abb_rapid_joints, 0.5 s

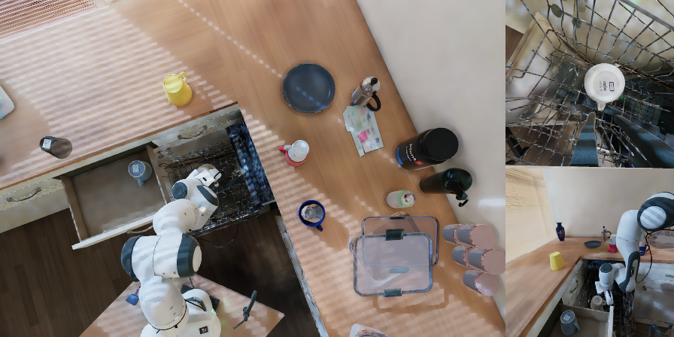R joints 33 41 -17 -129 -53 175 54, 487 163 -235, 21 -17 -96, 88 -40 26, 37. Camera 450 -66 1333, 12 5 -99, 38 -92 0
MoveAbsJ [33.5,40.5,-17.1,-128.6,-53.1,174.5,53.7], vmax, fine, tool0;
g_MoveTo 36.7;

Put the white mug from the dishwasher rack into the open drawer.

MoveAbsJ [33.2,49.7,-17.6,-121.2,-53.1,177.2,55.4], vmax, fine, tool0;
g_MoveTo 37.7;
